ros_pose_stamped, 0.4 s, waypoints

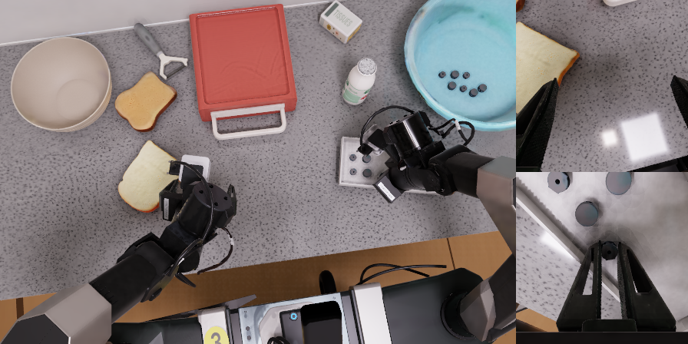R 272 -223 43, 18 14 -97, 58 -81 -1, 12. L 280 126 144, 62 -16 -77, -25 -97 0, 94. Camera 109 54 987, 22 -3 -98, -15 -99 0
right_pose: {position: {x: 0.2723, y: -0.2234, z: 0.0431}, orientation: {x: -0.946, y: -0.303, z: -0.105, w: 0.039}}
right_gripper: {position: 0.0119}
left_pose: {position: {x: 0.2803, y: 0.1260, z: 0.1439}, orientation: {x: 0.932, y: -0.120, z: 0.340, w: 0.044}}
left_gripper: {position: 0.0943}

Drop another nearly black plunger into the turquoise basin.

right_pose: {position: {x: 0.2789, y: -0.2206, z: 0.0869}, orientation: {x: -0.944, y: -0.303, z: -0.122, w: 0.041}}
right_gripper: {position: 0.0062}
left_pose: {position: {x: 0.2802, y: 0.1260, z: 0.1437}, orientation: {x: 0.932, y: -0.120, z: 0.340, w: 0.044}}
left_gripper: {position: 0.0950}
